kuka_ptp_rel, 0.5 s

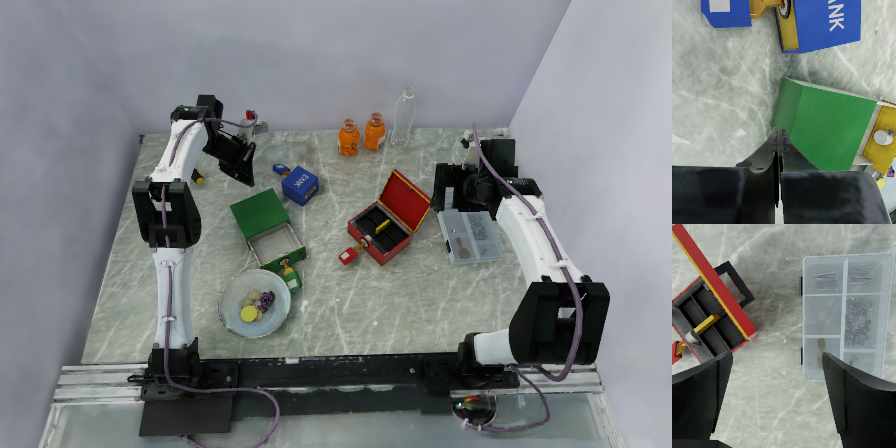R joints -2 79 63 -35 -9 0, 349 -290 177, 63 13 -76, 6 -99 -13, 84. L joints -4 142 135 -73 34 36, 488 199 95, 12 -57 -82, -70 -63 33, 0. Camera -175 -1 952, 52 -2 -85, -3 -100 0

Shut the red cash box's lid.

R: PTP_REL {A1 -7.89, A2 31.82, A3 33.72, A4 -25.67, A5 -30.78, A6 -19.28}
R: GRIP(23.7)
